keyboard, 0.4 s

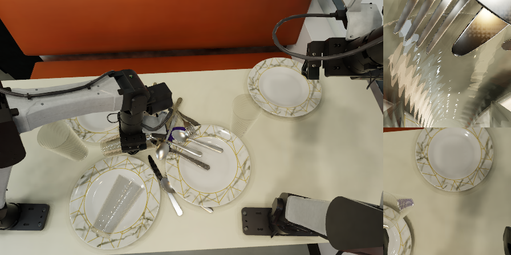R 279 381 316, 1 89 45, 100 0 -2, 98. L -195 647 272, -25 97 -7, 25 -1 -97, 74. Camera 688, -2 90 44, 100 2 0

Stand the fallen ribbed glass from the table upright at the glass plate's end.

L> a16 r15 s4 q1 x19
